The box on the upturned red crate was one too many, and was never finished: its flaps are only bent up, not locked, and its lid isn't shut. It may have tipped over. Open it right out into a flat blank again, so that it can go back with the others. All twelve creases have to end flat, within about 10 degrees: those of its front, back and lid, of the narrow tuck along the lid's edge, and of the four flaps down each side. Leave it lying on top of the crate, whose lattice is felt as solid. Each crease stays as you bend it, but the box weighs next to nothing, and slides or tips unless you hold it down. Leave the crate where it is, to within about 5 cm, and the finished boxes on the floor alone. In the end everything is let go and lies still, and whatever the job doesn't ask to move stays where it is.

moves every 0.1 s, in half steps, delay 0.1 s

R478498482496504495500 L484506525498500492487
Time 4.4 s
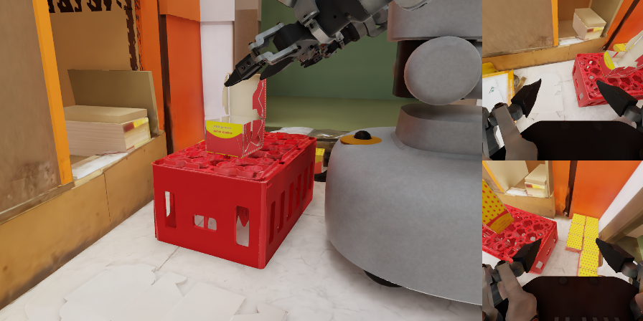C517 R546506541418557508506495600092e679474484 L498510383431560542552500585093e635455331

R454496464493506489500 L469512549495502485487
R436486448493506489500e551400712 L458504570497506486490e392540439
R461496457498500489500e545386699 L472502548498504492500e417510445
R467510448494502484500e502386714 L479508548496504488485
R457506440492502483500 L477516559495502482486
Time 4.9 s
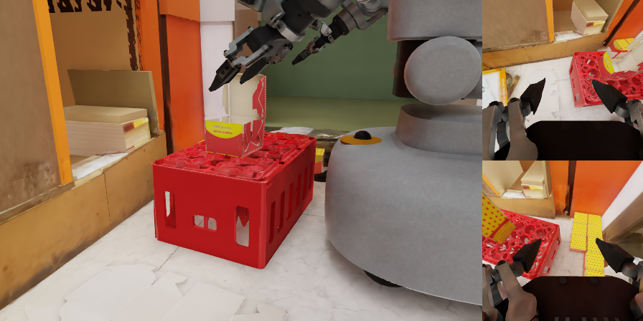C517 R536505536423563511514500599092e682463511 L491512394439568540552497585079e617460321

R451498436492502483500 L471514569493506481489e307440412
R462494455496500491500e423476622 L481512545494506487500e365452448
R466492457496502491500 L483514541494504487483
R463496446492506486500 L488520556494502480483
R448486436491506487500e353532594 L481516568492504479487e331474502
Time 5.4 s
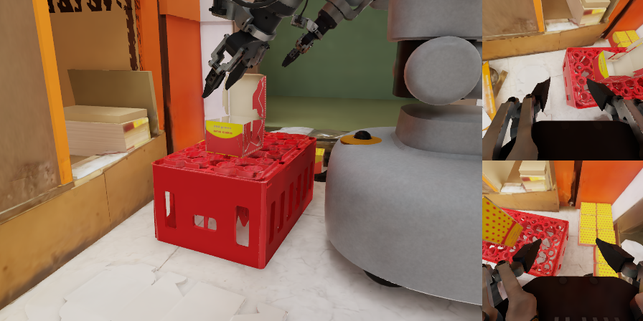C517 R526506524433574510520505598092e665456546 L486516408451578539553492584059e581451307

R461488457495502492500e389502574 L485512543493504489495e385476506
R468490461496504491500 L489514540493502489482
R469496447491508485500 L500520559494502480483
R456488432490508486500e348578501 L495516572493504477487e369494547
R465490454494504491500e388528512 L493512545494504484495e408486534
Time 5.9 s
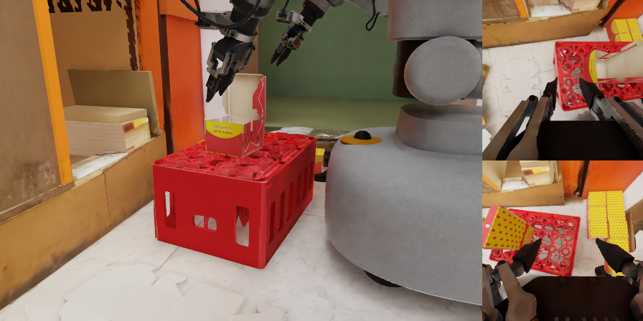C517 R518505511444582508528509596092e634466558 L485520423466587536553487583036e550450312

R469492455495504490500 L493514545492504486482
R470494446492510486500 L501518558491502480483
R466490445495508485500 L503518566492502479487
R475494468498506489500e388408536 L497512543495502485495
R477494476498504492500 L498512534496502488481e450488537
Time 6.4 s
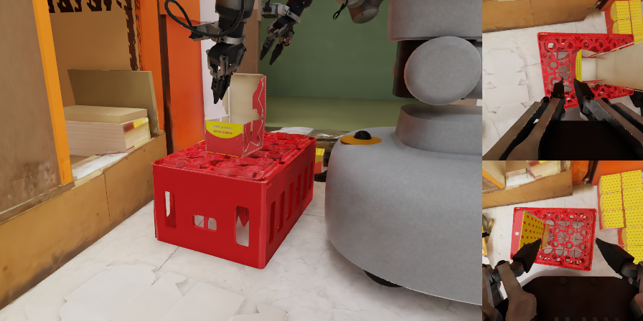C517 R510503498454589505535513593092e601457567 L486523437482593532553482583018e527450324

R483498470496504491500 L500512531496502488482
R482496472496506491500e429454500 L500510533496502491489
R485498479497504493500e444460498 L498510522495500492500
R486498481498502496500 L500508519497500493500e467482526
R491500485498502496500 L498506515497500493500e470472521
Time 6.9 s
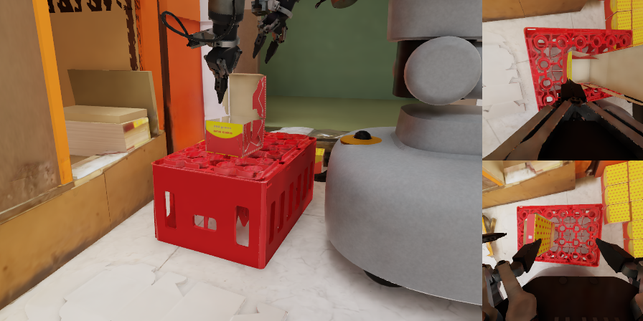C517 R507503491461592503540514591092e584446568 L487525445491595529552479583000e518449333

R493500489499504497500e471472498 L497504512
R494498491499504497500e471460501 L498504511498500496500
R494498491 L500506507
R494500491499500497500 L499504509498500496500e480472513
R495500490498500496500e479468499 L501504510e476464516
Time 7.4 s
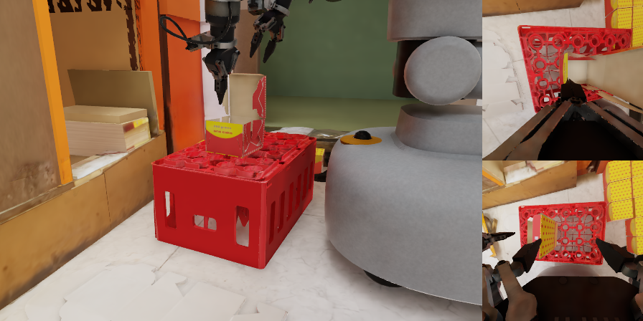C517 R505503488463593503542514590092e578441567 L487526448496596528552478583000e513446337

R494498494e480456502 L496502507499502497500
R494498501
hold
hold
hold
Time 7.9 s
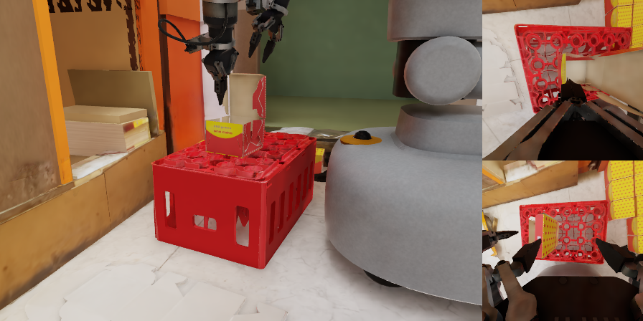C517 R504503487464593502542514589092e576436567 L487527449497596528552478583000e510443339

hold
L509526513496500502500
L516550527493498503500
Re492470502 L526562530494500501500
Re491462504 L517564525e483514539
R498498506 L514568523496500502500e483512539
L513564520
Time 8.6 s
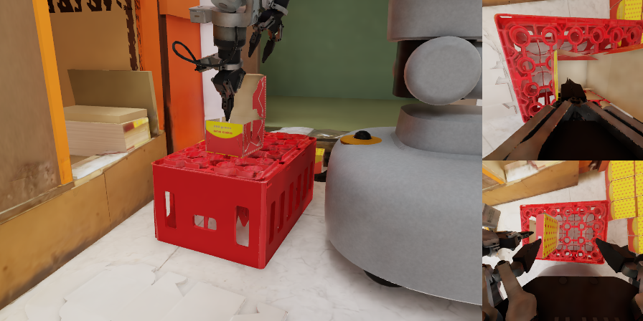C517 R504503486464593502542514590092e575432567 L490539456495597525552481583000e507447347

L515564521
Re492464502 L513570517
Re490458501 L511568516
R482506479504502498500 L506548509e492508523
R468514454505504496500 L502530501e490494515
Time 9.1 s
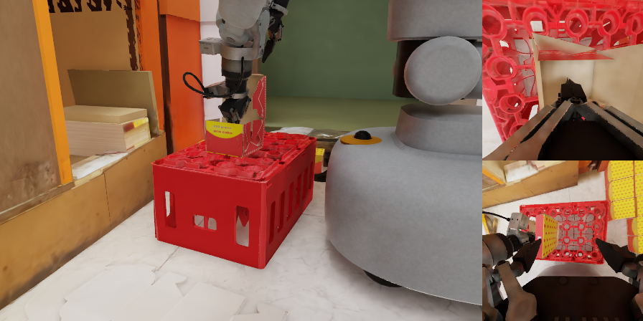C517 R504503486464593503543514589092e573429567 L494555461495597524553483583000e506454354

R459518438505502496500 L495518497
R473512464 L497512498
R489536488507502497500e462482474 L498506499505500496500
R499562502509504496500e466488476 L499506497513502491500
R501576503510504495500 L499506494515502491500e503482476
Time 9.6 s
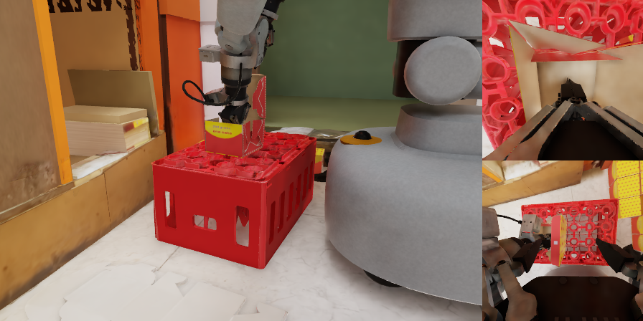C517 R498509477467594507545509589092e558430558 L494557462497596527553479582000e505453355

R501548506508502495500 L500506493508500495500e495478490
R517524530508502495500 L500506493508502495500
R527512555510504495500e512462515 L500506493511502493500
R537514568513506494500e516456520 L498506489514502490500
R522508544509502496500 L496506491506500494500e498484492
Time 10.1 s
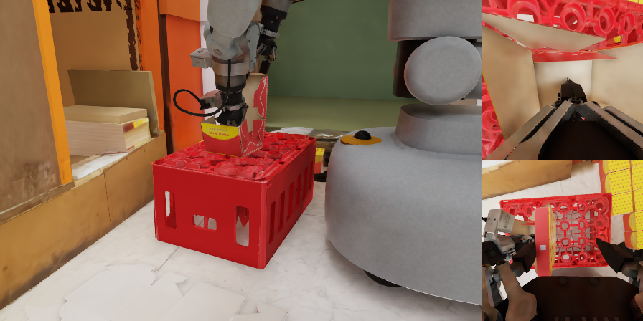C517 R502518484472595516548500588092e556430556 L494557463504592538553466578000e506449351

R514532523507502497500 L495508490e491480504
R508558514508502498500 L496508491
R510572514509502494500e472502477 L495506492
R519558533506502494500e493488496 L495506492
R523542557 L495506492e491482506
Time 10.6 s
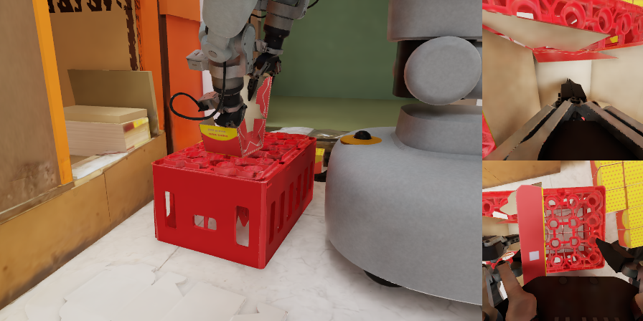C517 R506530489476595522549493587092e555430555 L494557462506591540552463577000e505447351

R530538569504502500500 L495506492e489478507
R523524538 L495506492
R520532532 L497506493
R517544537e512490510 L497506493
R532558551e519494515 L497506493
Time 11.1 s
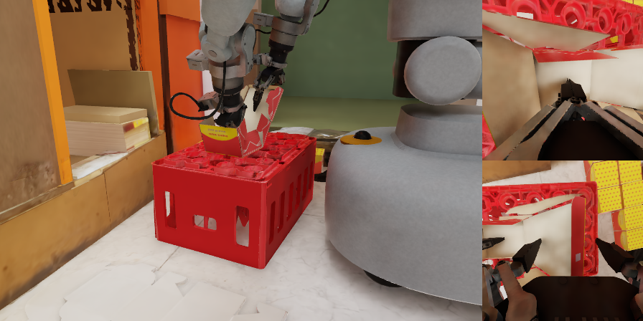C517 R510538499476594523550492586092e561431560 L494557462506591540552463577000e503444352

R517534537 L497506493e490482508
R511540528 L497506493e489478510
R506556525 L495506492
R515572533 L497506493
R508554524 L497506493
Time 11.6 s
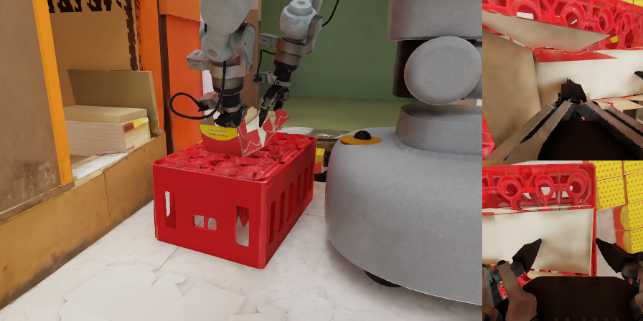C517 R514551505476594523549491586092e564433561 L494557462506591540552463577000e502441353

R502534515 L497506493
R496514507 L491480480493498507522e494470494
R497504508 L485452467486496515522e496454483
R497502508 L492454479491498511519
R497502508 L500462488490500512530
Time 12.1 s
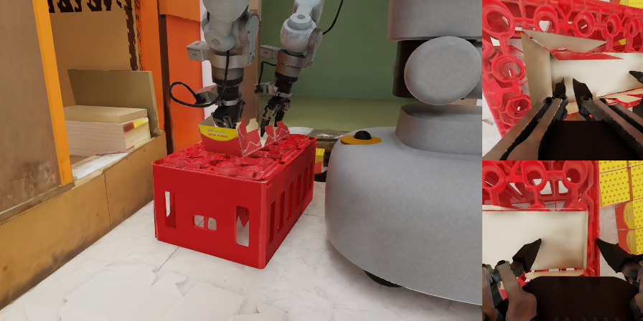C517 R515557507477594524550491586092e564437561 L491553457499594534552472581017e501437352

R497502508 L489468472479496518524
R497502508 L487468468477494521539
R497502508 L489478469474494522527
R497502508 L498506477481496514527
R497502508 L504524493493500507515
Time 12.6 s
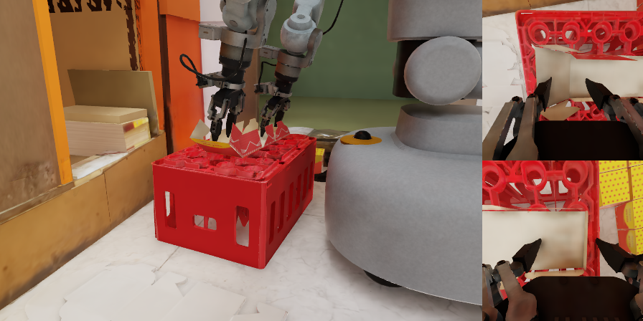C517 R515557507477594524550491586092e564437561 L486548448481597514550497587062e500433354

R497502508 L502532489496500502509e502526504
R497502508 L501526491496500502500e503524502
R497502508 L498518499
R497502508 L501514503499500502500
R497502508 L501508503
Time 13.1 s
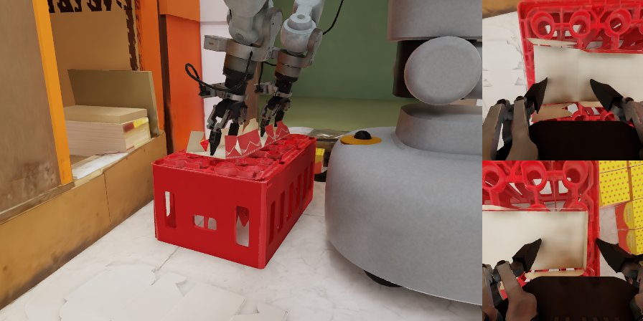C517 R515557507477594524550491586092e564437561 L486554446477597510550503587074e500437356

R497502508 L503508502
R497502508 L502510504
R497502508 L504512505
R497502508 L503510507
R498502506 L501508506
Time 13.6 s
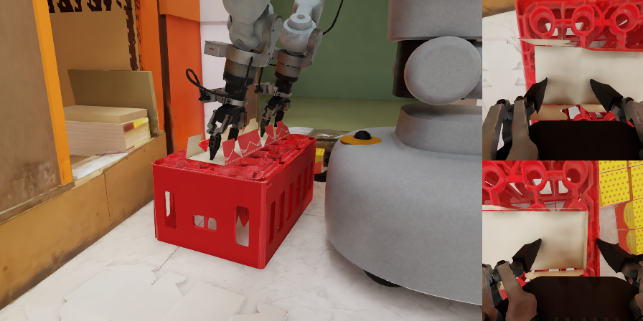C517 R515557507477594524550491586092e564437560 L486557445477597509549504587074e499439357

R498502506 L503504507
R497502508 L504504505
R497502508 L504504505
R497502508 L504504505
R497502508 L504504505
R497502508 L504504505
R497502508 L504504505
R497502508 L504504505
R497502508 L504504505
R497502508 L504504505
R497502508 L504504505
R497502508 L504504505
R497502508 L504504505
R515492514513506494500 L504504505
R531482522524512489500 L504504505
R540488542515508491500 L504504505
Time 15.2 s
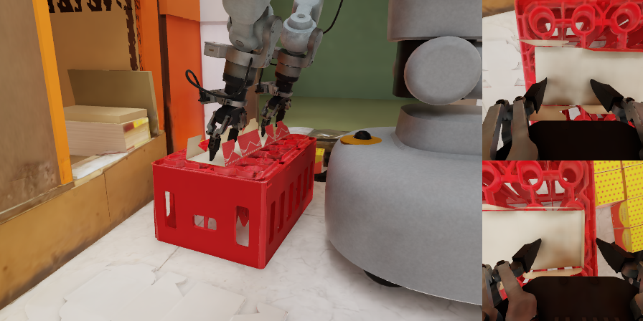C517 R518556508480593530553484584093e563437560 L486557445477597509550504587075e499439357

R533494561 L504504505
R535496572 L504504505
R531492560 L504504505
R528490553 L504504505
R519500541 L504504505
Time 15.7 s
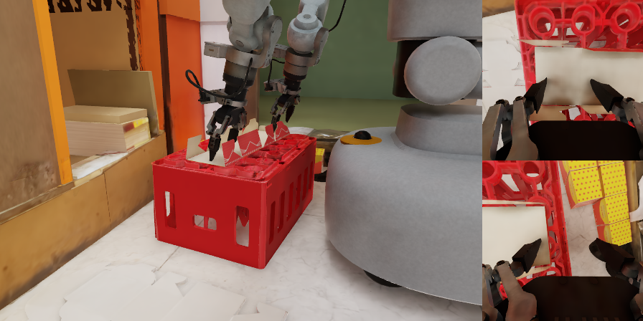C517 R526555520484593534554480582093e569434564 L486557445477597509550504587075e499439357

R513512527 L504504505
R495496497496498502495 L505504503
R476474471492498505495 L505504503
R463462453490498505495 L505504503
R456472446490496505493 L505504503
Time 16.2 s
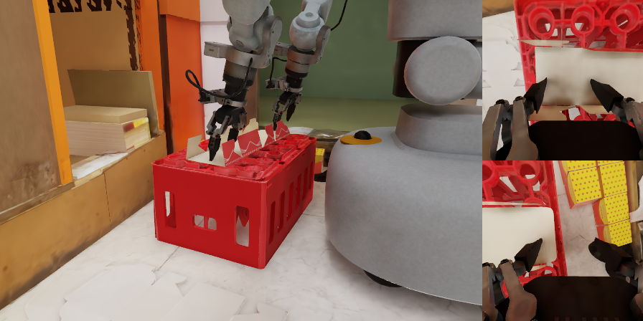C517 R526553520482594530553483583089e572432566 L486557446476597509550504587075e499439357

R455484443491496504494 L505504503
R452492441491496504500 L505504503
R466496467493498503500 L505504503
R468496468493500503494e483506489 L505504503
R462494455492500502494 L505504503
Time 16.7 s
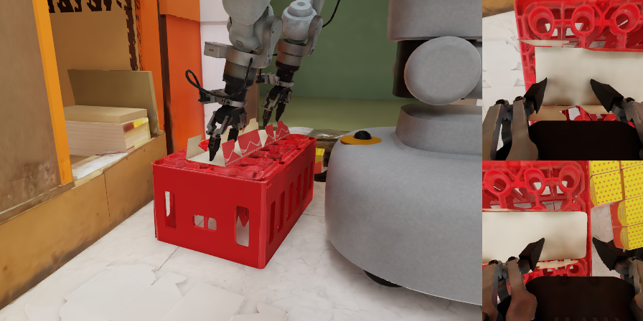C517 R517550506479595523551491586083e565433562 L486557446476597509550504587075e499439357

R452492441491498504500 L505504503
R465494466495498504500 L505504503
R454496490496498502500 L505504503
R437498503494498501500 L505504503
R427494506e494506494 L505504503
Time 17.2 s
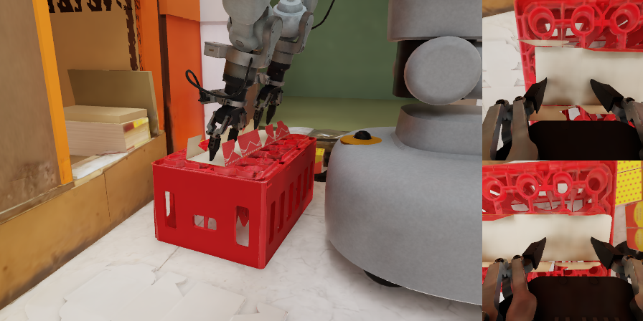C517 R508550497478596516549497587078e561436559 L486557446476597509550504587075e499439357

R430502524e499512497 L505504503
R435512535 L505504503
R432514544 L505504503
R451530533 L505504503
R470544521 L505504503
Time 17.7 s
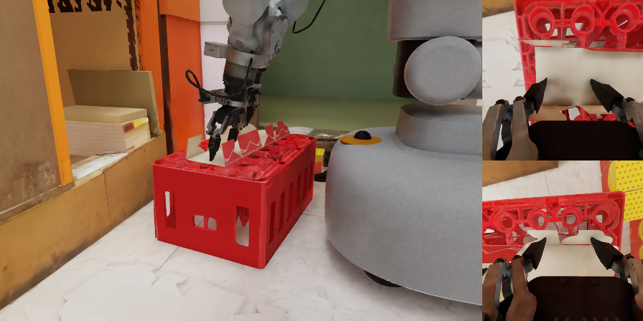C517 R492552502477596515549498587078e560438557 L486557446476597509550504587075e499439357

R514518497498500499500e507518500 L505504503
R540482482499500497500e519504512 L505504503
R551462468497500498500 L505504503
R553474460495498497500 L505504503
R561488463494500494500 L505504503
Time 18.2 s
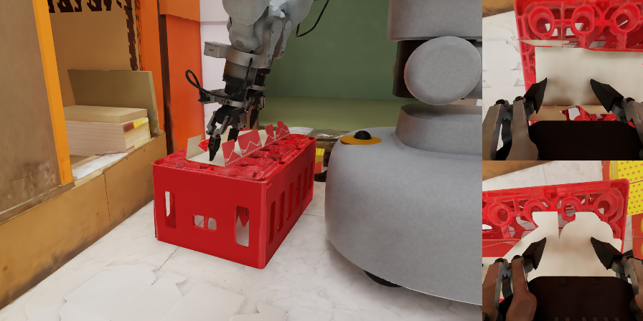C517 R498553499480597514550498587078e562442558 L486557446476597509550504587075e499439357

R564496462495500492500 L505504503
R544498476e508508503 L505504503
R544492476e510506504 L505504503
R551484471 L505504503
R563480460498498499500 L505504503
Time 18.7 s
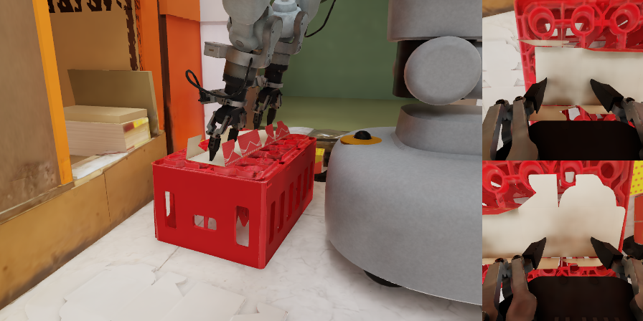C517 R511552491483598512550498586078e564444559 L486557446476597509550504587075e499439357

R545488474 L505504503
R544502476 L505504503
R553512472502498504500 L505504503
R566516463502498504500 L505504503
R549532474 L505504503
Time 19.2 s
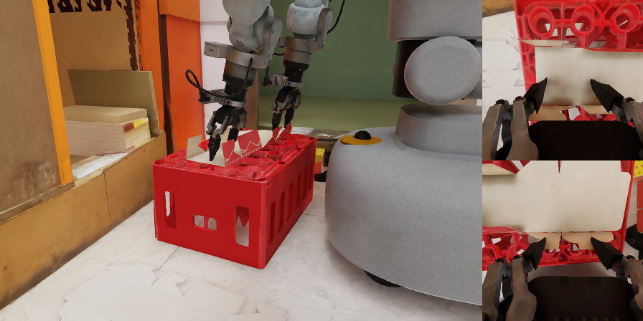C517 R523551483482598512550498586078e564447557 L486557446476597509550504587075e499439357

R526548488e482510484 L505504503
R509536501e481496488 L487480513
R500512507 L471458524
R497502508 L466454528502502501500
R497502508 L456470536
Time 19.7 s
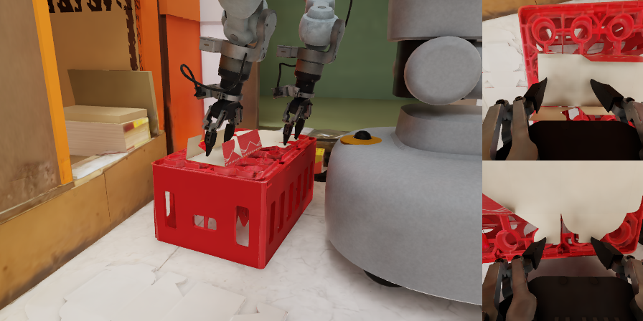C517 R529557480482598512550499587078e562450555 L482553447477597509550504587075e499437359

R497502508 L447488540
R497502508e482476495 L442490539e494508525
R497502508e480476494 L443504535e495516527
R497502508 L444520536
R497502508 L461514528
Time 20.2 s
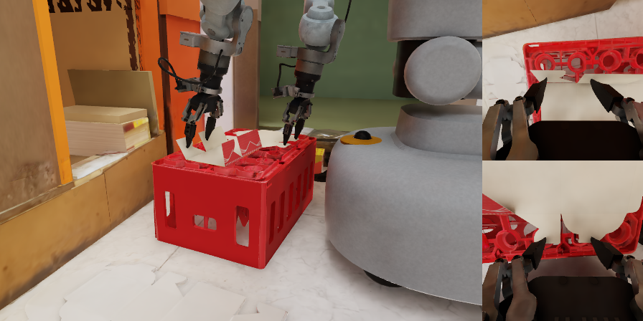C517 R529557480482598512550499587078e560448554 L470552455477597509551504586075e497437365

R497502508 L480520513
R497502508 L496534510
R497502508 L525510494500502496500
R497502508e488484497 L547480478
R498502506e486482496 L559466474499502494500
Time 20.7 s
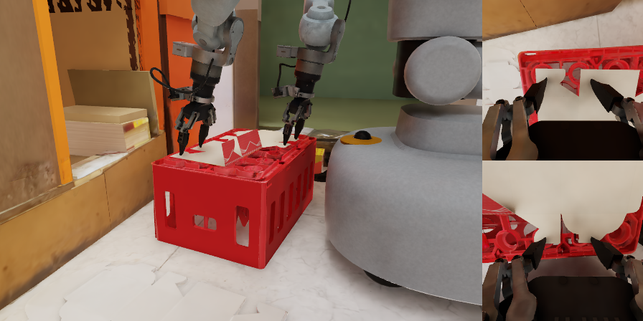C517 R529557480482598512550499587078e559447554 L468556455477597509550504586075e497440368

R497502508 L569476477498502492500
R497502508 L568488474498502492500
R497502508 L571496469498502492500
R497502508 L552498481499502494500
R497502508 L552492481
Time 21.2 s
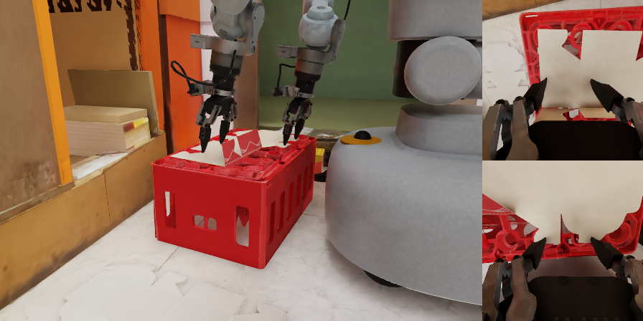C517 R529557480482598512550499587078e558446554 L482553447482598506550504586075e498437359

R498502506 L560484476
R498502506 L572482468500502496500
R497502508 L553486484e514508471
R497502508 L547496485503502499500e516516470
R497502508 L547504485505500503500
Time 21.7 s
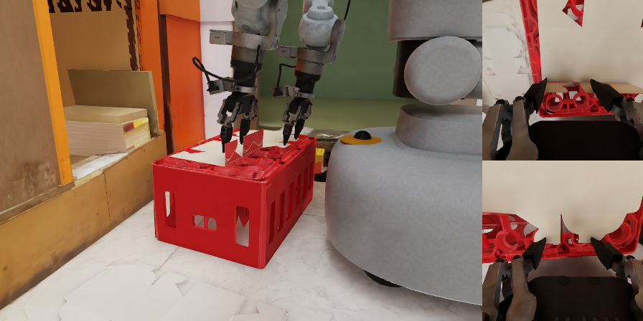C517 R529557480482598512550499587078e558446554 L494551440483599505551504586075e501437352

R497502508e490486496 L554508482
R498502506e489486495 L547506485
R497502508 L535504489502502501500
R497502508 L522510495
R497502508 L517514499
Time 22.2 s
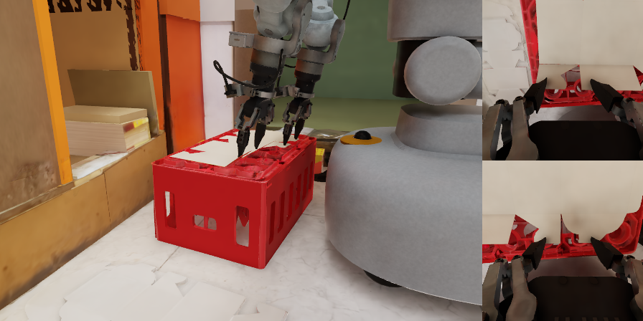C517 R529557480482598512550499587078e557445553 L503553436481598506550504586075e504440347

R497502508 L510514504e508516495
R497502508 L507512504e507516497
R498502506 L504510505
R498502506 L502508504
R497502508 L502508504
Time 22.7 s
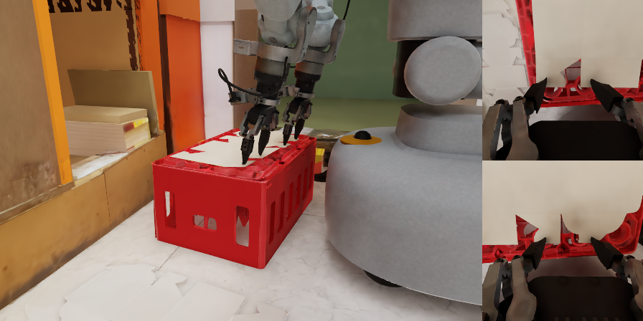C517 R529557480482598512550499587078e557445553 L504556435481598506551504586075e505443347

R497502508 L505510503
R497502508 L505506503
R497502508 L506502506
R497502508 L506502506
R497502508 L506502506
R498502506 L506502506
R498502506 L504502505
R497502508 L506502506
R497502508 L506502506
R497502508 L504502505
R497502508 L504502505
R497502508 L507502504
R498502506 L506502506
R498502506 L506502506
R497502508 L504502505
R489460521502500504500 L492460509504500500506
R482418536504500505500 L478420512503500502506
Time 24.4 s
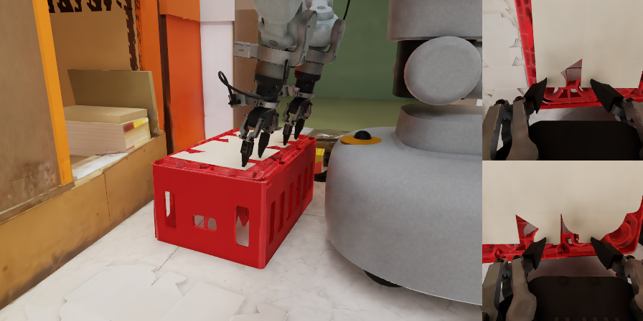C517 R529556481482598512550498587078e558443554 L504557434481598506550504586075e506442346

R477392537503500507509 L466390521506500506510
R477390533501498506509 L468388525507502504507e509470475
R479390534501498506513 L468390520505502503511e512474474
R476390534502500508509 L467390522506502506508
R484432521501500506506 L480430516504502505506
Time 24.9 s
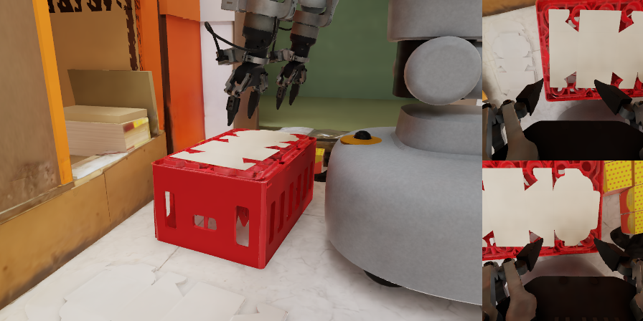C517 R524532490479597515550498587089e563429562 L496533437478597508550504586088e507435341

R494474506 L495474511
L506498506
L504498505
L504496505
L504496505
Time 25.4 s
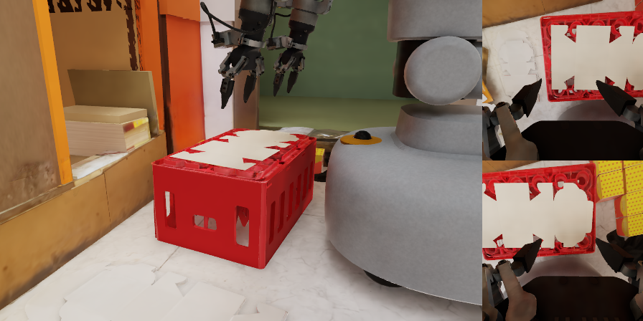C517 R523526491477596515550498587092e566425564 L494527438477597509550504586091e507432340

L502498504
L501498503
hold
hold
hold
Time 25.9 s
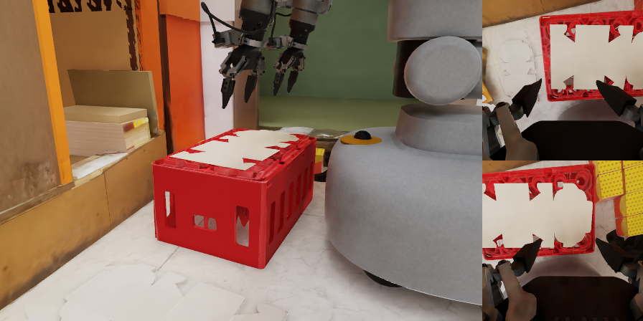C517 R523526491477596515550498587092e566424564 L495527438477597509551504586091e507432340

hold
hold
hold
hold
hold
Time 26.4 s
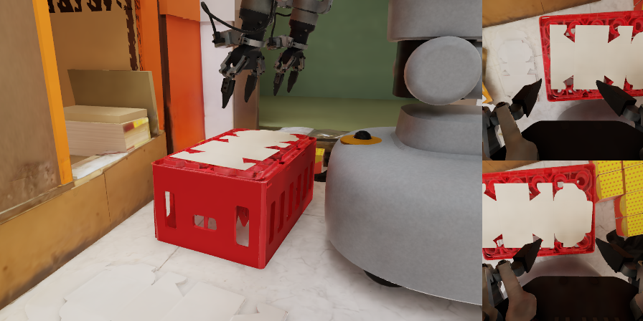C517 R523526491477596515550498587092e566424564 L495527438477597509551504586091e507432340

hold
hold
hold
hold
hold
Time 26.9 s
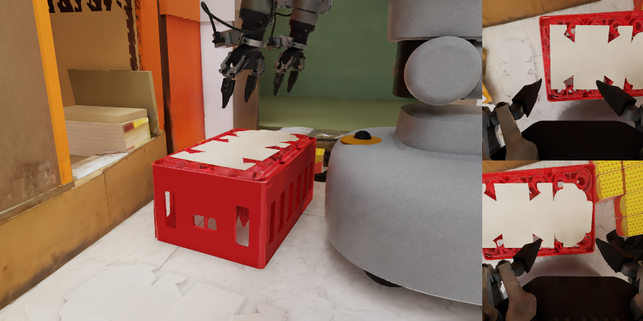C517 R523526491477596515550498587092e566424564 L495527438477597509551504586091e507432340

done
